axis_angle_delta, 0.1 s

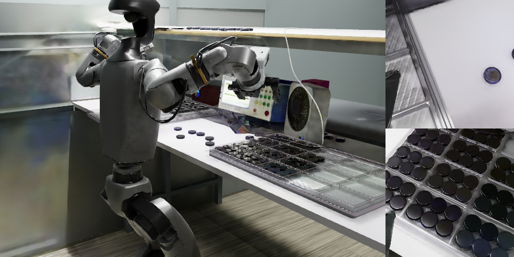R 162 -352 208, 70 37 -61, 46 -89 -2, 82. L 232 269 195, 72 -35 -60, -41 -91 4, 82. Camera -549 -1061 390, 56 79 -25, 81 -58 0

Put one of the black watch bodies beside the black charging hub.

left position: 0.2 -0.5 -0.6; rotation: 0.21 0.31 -0.93 1.4; gripper: 4.5
